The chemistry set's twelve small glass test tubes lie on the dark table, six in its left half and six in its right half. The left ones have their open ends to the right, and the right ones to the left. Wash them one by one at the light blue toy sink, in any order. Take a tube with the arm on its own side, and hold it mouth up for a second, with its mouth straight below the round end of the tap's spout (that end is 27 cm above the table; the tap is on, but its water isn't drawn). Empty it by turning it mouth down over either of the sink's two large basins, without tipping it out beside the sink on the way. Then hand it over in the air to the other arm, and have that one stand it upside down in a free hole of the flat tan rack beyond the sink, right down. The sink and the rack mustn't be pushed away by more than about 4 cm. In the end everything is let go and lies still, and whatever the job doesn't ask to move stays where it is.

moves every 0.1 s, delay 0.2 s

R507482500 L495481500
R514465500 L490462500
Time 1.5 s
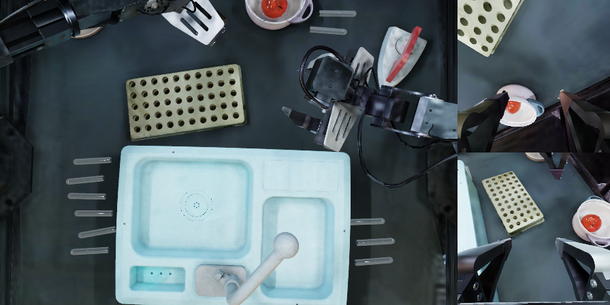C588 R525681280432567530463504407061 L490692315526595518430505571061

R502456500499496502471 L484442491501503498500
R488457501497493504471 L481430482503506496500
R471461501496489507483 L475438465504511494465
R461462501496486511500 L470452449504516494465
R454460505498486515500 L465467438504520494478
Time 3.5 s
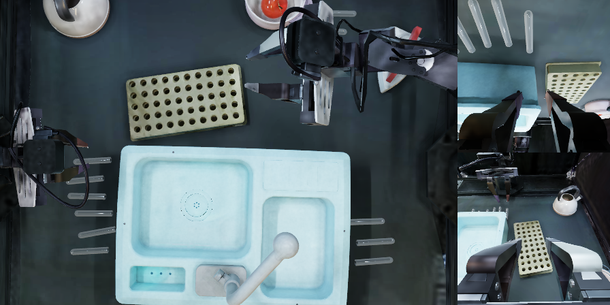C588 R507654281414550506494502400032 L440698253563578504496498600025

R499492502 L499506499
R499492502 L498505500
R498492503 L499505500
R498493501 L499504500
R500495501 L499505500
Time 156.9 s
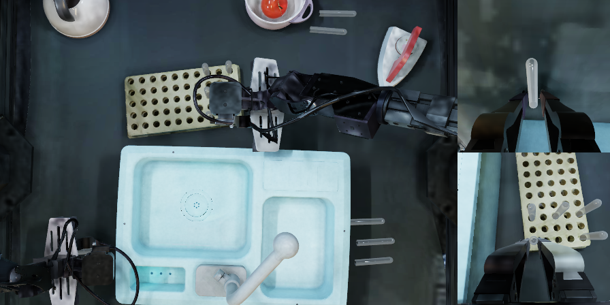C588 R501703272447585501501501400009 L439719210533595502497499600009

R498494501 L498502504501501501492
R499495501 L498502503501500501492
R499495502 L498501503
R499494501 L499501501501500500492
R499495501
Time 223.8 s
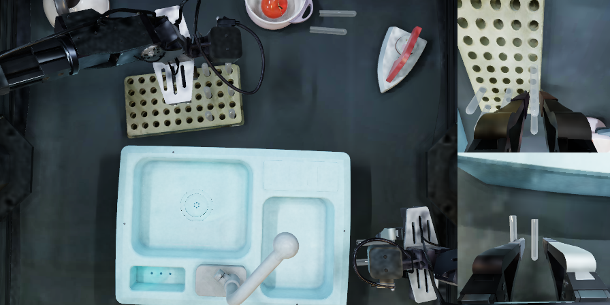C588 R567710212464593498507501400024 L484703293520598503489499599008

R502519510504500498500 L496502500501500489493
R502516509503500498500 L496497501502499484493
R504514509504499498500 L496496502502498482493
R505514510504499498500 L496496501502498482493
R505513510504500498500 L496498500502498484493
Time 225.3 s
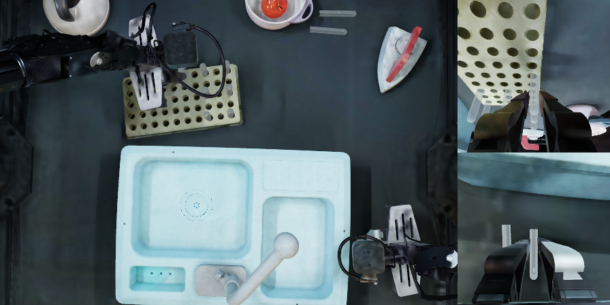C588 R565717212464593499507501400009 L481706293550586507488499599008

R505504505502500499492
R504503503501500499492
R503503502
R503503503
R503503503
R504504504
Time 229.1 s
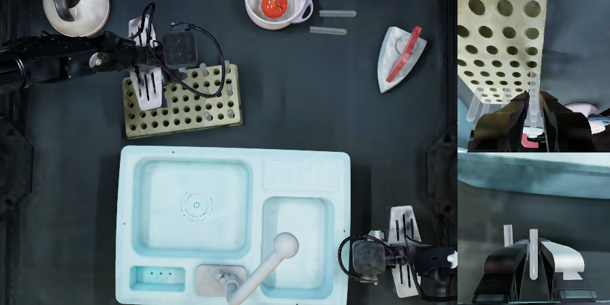C588 R565716212464593498505500400009 L481706293551585508488499599008

R504505505 L499510500
R503504504 L500500500500500500493
R503503504 L500500500
R503502503
R503502503
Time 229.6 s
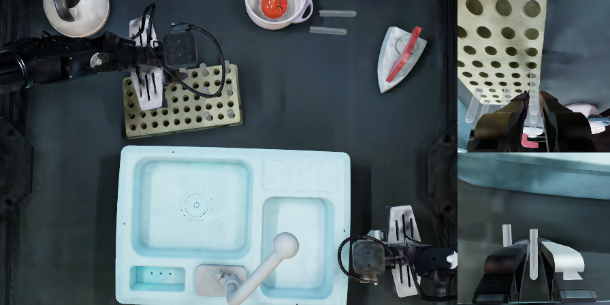C588 R565717212464593499506501400009 L482707293552585508487498599008

R506487503 L500501500500500500514
R509471503 L500501500500500500512
R508448500500501501492 L500501500500500500509
R505432497500502502492
R503432493496500503492
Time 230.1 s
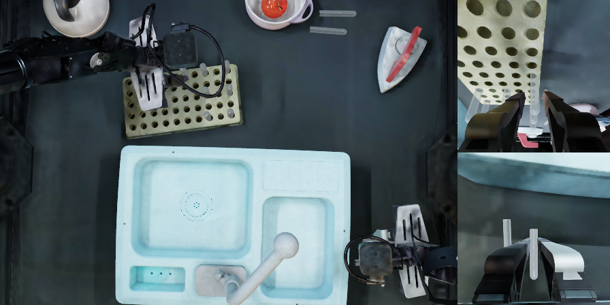C588 R567708213464593500507503400009 L482707293552585508487499599019

R502438491492497503492
R486452484485494509492 L498495500
R470464479480493514492 L496488499
R450467483478495524492 L494479499
R438465489478497532492 L493472499
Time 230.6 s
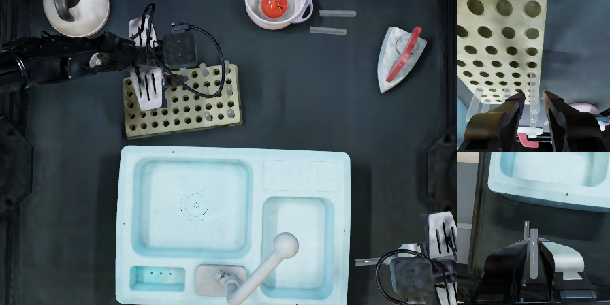C588 R565683208456588484515489402009 L481705293552585508487499599019

R436462503482500538492 L493460499
R438459514486503540492 L494449500500501499500
R446465519491505537492 L502438500501502499500
R454473519495505535492 L509434500501503500500
R464487515497506530492 L524433495501504500513
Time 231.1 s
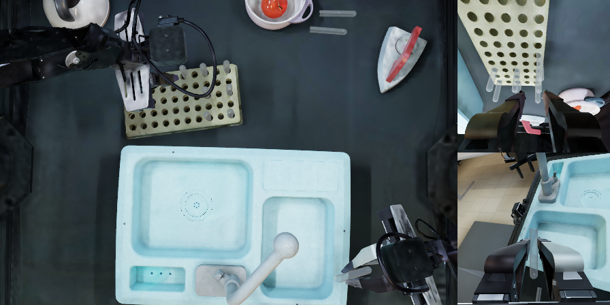C588 R539666209418545465527476407009 L479688291552585506489500599019

R470496513497507526492 L535435489501506501513
R479502515498507524492 L542441483501506501507
R485503519500508524492 L542449481501505502500
R493501524502509524492 L534460484501503501500
R499500526504510523492 L526468488
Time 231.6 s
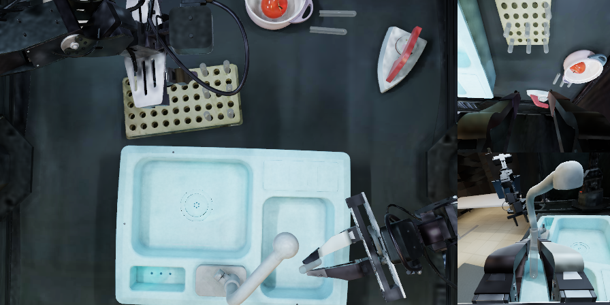C588 R528663213405506470529486405009 L492661285551586503495500600031

R503497527505511521492 L515482494
R504495526506511520492 L508492500
R495493517504508513492 L505497503
R485492510502506507492 L504499503
R480492505501503503492 L503499503
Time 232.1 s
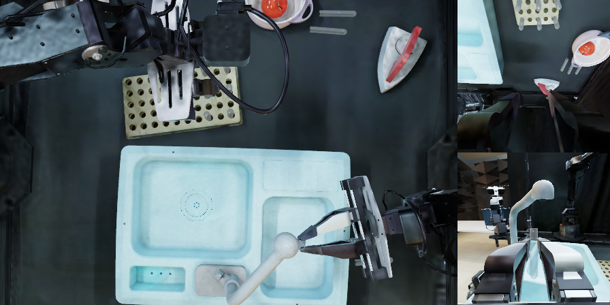C588 R527662221404478481519499402009 L498654281550586502497499600031

R481493503 L503499503
R488496503 L503499503
R494498503 L503498503
R498499503 L503499503
R499499503 L503499502
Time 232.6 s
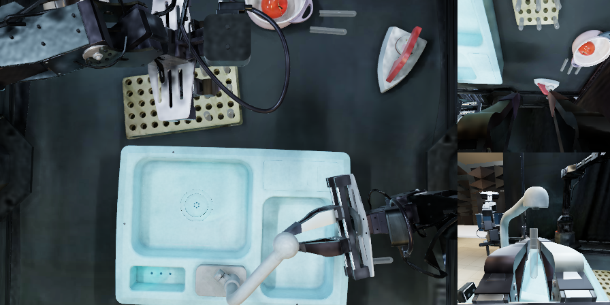C588 R521660222404476483517500401009 L498653281550586502497499600031

R499499503 L503499502
R499499503 L503499502
R499500503 L502499502
R499499503 L502499502
R499499503 L502498502
R499499503 L502498502
R499499504 L501500501
R500498503
R500499504
R499498504
R499498504
R500499503
R500498503
R500498503
R500498504
R500498504
R499498504
R499499503
R500498503
R499498504
R500498504
R500498504
R500498504
R500499503 L500500501
R500498503
R500498504 L500499501
R500498504
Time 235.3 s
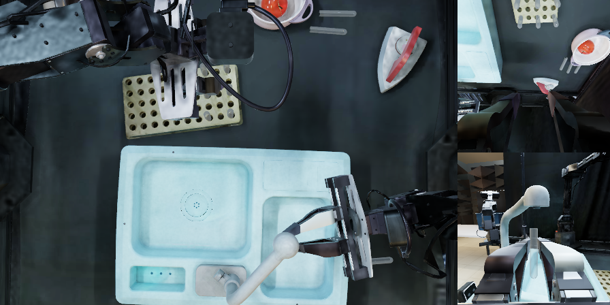C588 R521660221404476483517500402009 L499653282551586503496499600031

R499498504
R500498503
R500498503
R499498504
R500498504
R500498504
R500498504
R500498503
R500498503
R500498503
R500498503
R500498503
R500498503
R500498503
hold
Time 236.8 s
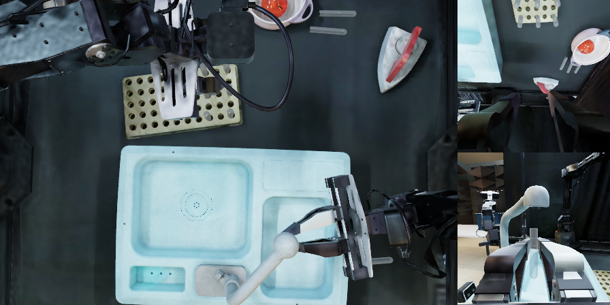C588 R521660222404476483517500401009 L499653282551586503497499600031

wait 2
R514500499512500499492
R528500497525500498492
R532505495539499498492
R528508493547499498492
R518510493552498501492
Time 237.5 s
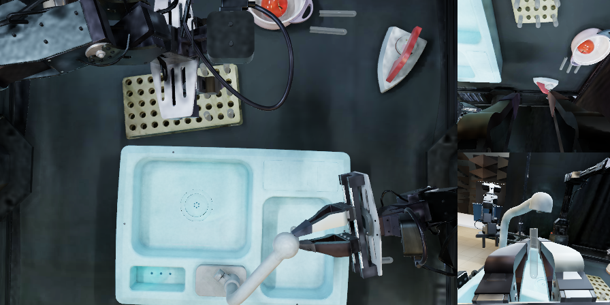C588 R527659221404480479515528405009 L499653282551586503496499600031

R510510493553497503492
R504510496554497504492
R502509497555497505492
R501507497555495507492
R500505497554494508492
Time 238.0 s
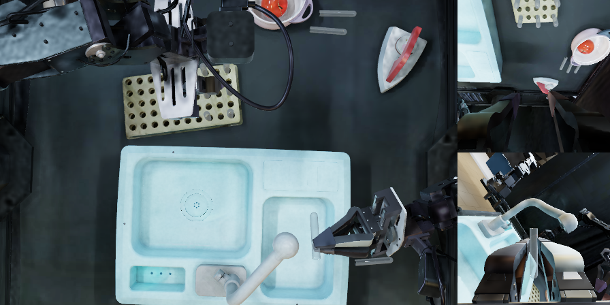C588 R532663219406497467510592463009 L499653282551586503496499600031

R500503497553492510492
R500502495552490511492
R499502496552489512492
R499502495552488513492
R498502498552488513492
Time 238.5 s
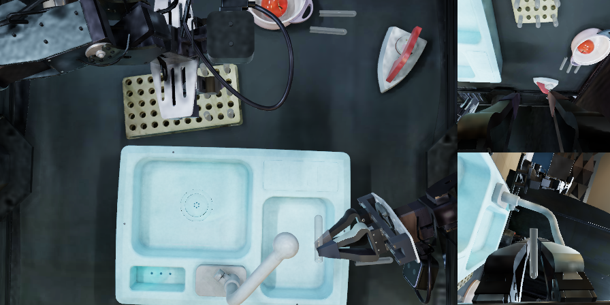C588 R533665219410512459490588547009 L499653282551586503496499600031

R498503501552488513492
R497502505549489513492
R496501508545490512492
R496499508536493509492
R496499507527495507492
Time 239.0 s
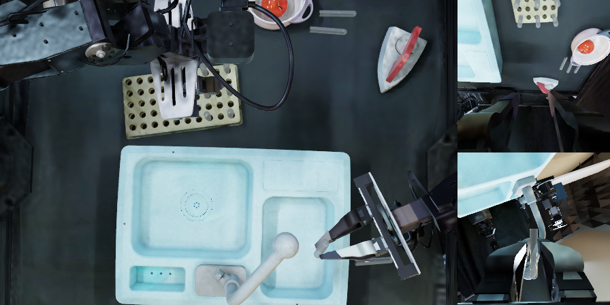C588 R533665221413526458463524590009 L499653282551586503496499600031

R496500504515497504492
R497500502506499501492
R497500501
R497500501
R497499500
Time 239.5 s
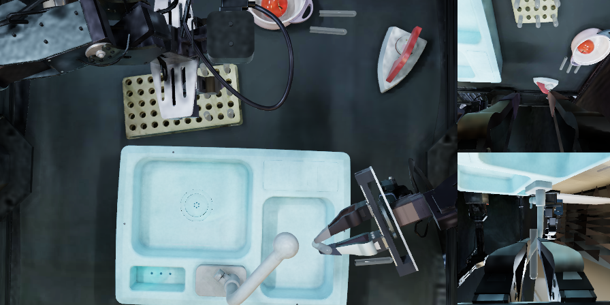C588 R533665223413530460458499591009 L499653282551586503496499600031

R497500501
R492499519501505499492
R487499537501509499492
R484499559501515498492
R486501569501517497492
R483502572501517496492
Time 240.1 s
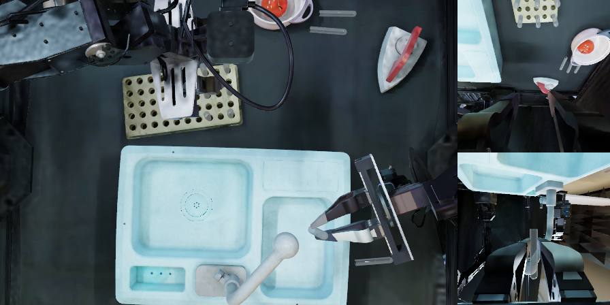C588 R530664233410530469467498594009 L499653282551586503496499600031

R481502571500516496492
R475502569500514497492
R471502569499514498492
R471504564499513499492 L509504500
R472505560500511499492 L518508500
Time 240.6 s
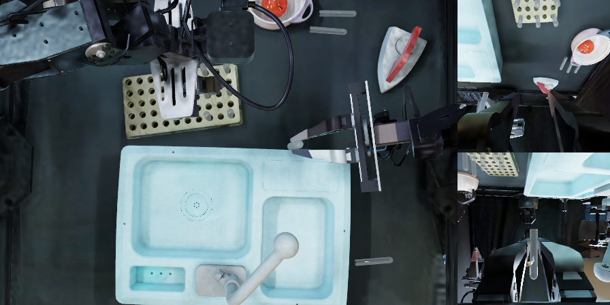C588 R522664264406534492491499600009 L499653282551586503496499600031

R478504548500509500492 L525511499
R484504539500507500492 L528511498
R491502522499504500492 L527508496
R495500511 L524506497
R497499504 L518504496
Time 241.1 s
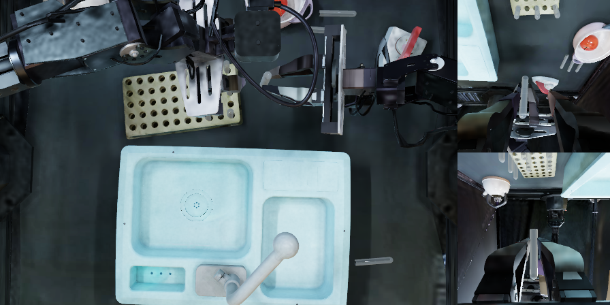C588 R514667283407535503503499600009 L508657283550586503496499600031

R497500502 L513502497
R497500502 L508500497500501500494
R498500502 L504500497500501500494
R498500502 L502499497
R498499502 L501499496
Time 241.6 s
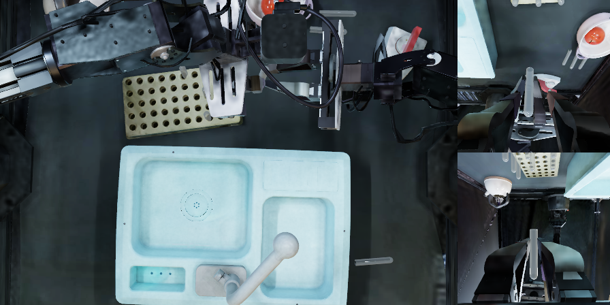C588 R514667284406535503503499600009 L513659283551586503496499600026

R498500502 L501499496
R498500502 L501500497
R498499502 L501500497500501500474
R498500502 L501499497500501500474
R497499501 L501499498501501500488
R497500500 L501499499501500500493
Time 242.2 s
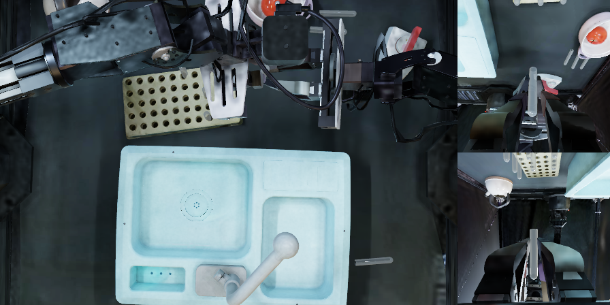C588 R514667284406535504504499600009 L513659282551586502496500600008

R497500500 L501499499500500500493
R497500500 L501499498501501500493
R497500500 L501499498
R497500500
R497500500
R498500500
hold
R498499499
L501499499
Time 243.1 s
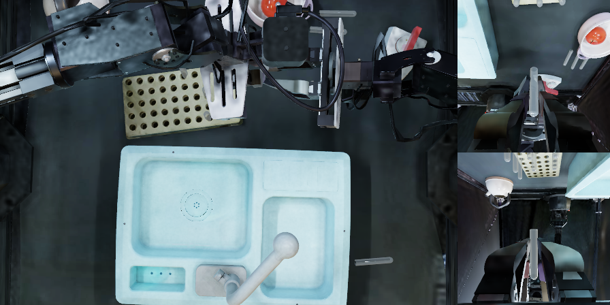C588 R514667285407535504504499600009 L513659282550587503497499600008

hold
R499499499
R499499499 L501498499
L501499499
R499499499 L501499498
R499499499 L501499499
L501499498
L501499498
L501499498
hold
R499499499 L501499498
L501499498
L501499498
L501499498
hold
R499499499500500500517
R499499499500500500517 L501500498
R499500499500500500513 L501500498
R501501502
R502502503 L498500502
R502502503 L498501502
R503502503 L498501502
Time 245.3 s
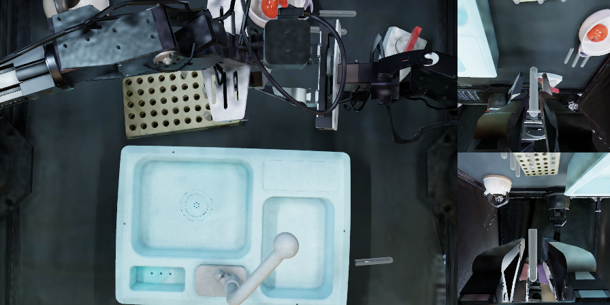C588 R513666284406535503503500600024 L514658282551586503497499600008

R514497502 L498500502
R526493501 L498500501
R534489505494508500500
R536490510488514501500
R531495513477525502500
R527499518468533503500
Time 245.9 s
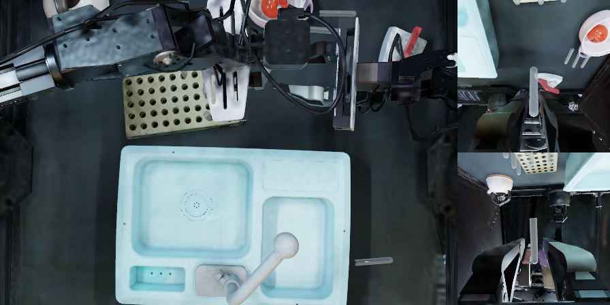C588 R521661284406533507510507599024 L514658282551586503497499600008

R527506517460538505500 L487515502499499507493
R528512513457540506500 L475529502498497514493
R533520507455540506500 L458544503498496522493
R536526502453540506500 L446553505497495527493
R541533495453540506500 L445553505498494525493
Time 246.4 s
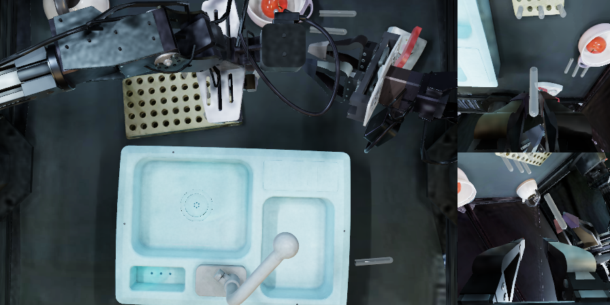C588 R531661288415538536552562559024 L507665281539592502496500600008

R543537489452540505500 L448552505498494523493
R539539476454537503500 L459549503499496515493
R535539465455534502500 L467547502500497509493
R523534447459526501500 L479543502500498502493
R513530436461521500500 L487539502501498498493
